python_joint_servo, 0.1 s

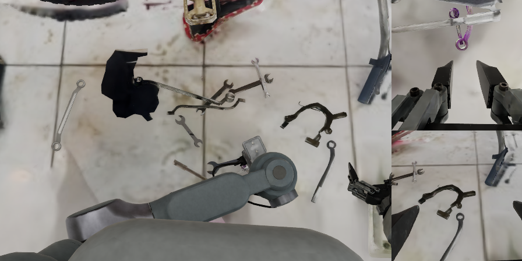R joints -117 61 48 113 30 -7 -11, 309 -378 234, 82 9 -57, 12 -99 1, 101. L joints 47 -92 37 -77 -98 -4 -80, 274 -140 71, 12 -3 -99, 47 -88 8, 26. Camera 103 15 1196, 25 2 -97, 7 -100 0
right.servo_j([-2.048, 1.064, 0.845, 1.968, 0.520, -0.120, -0.187])
right.gripper.move(0.101)
left.servo_j([0.813, -1.599, 0.644, -1.349, -1.718, -0.068, -1.402])
left.gripper.move(0.026)

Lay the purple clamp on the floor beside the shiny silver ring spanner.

left.servo_j([0.809, -1.598, 0.651, -1.345, -1.722, -0.070, -1.401])
